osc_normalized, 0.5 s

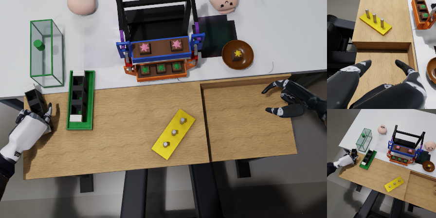R 426 -279 170, -5 74 -67, 100 5 -2, 41, tips -4 91 169, -5 150 186, -15 93 120, -33 96 122, -55 97 120. L 471 400 57, 83 25 -50, 35 -93 12, 70, tips -2 96 161, -2 188 162, 8 104 106, 27 105 107, 46 109 109. Camera 223 20 1014, 23 -2 -97, -7 -100 0

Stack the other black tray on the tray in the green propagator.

[0.000, 0.000, 0.000, 0.000, 0.000, 0.000, -0.06, 0.000, 0.000, 0.000, 0.000, 0.000, 0.000, 0.000, 0.000, 0.000, 0.000, 0.000, 0.000, 0.000, 0.000, 0.000, 0.034, 0.007, -0.070, 0.000, 0.000, 0.000, -0.71, 0.000, 0.000, 0.000, 0.000, 0.000, 0.000, 0.000, 0.000, 0.000, 0.000, 0.000, 0.000, 0.000, 0.000, 0.000]
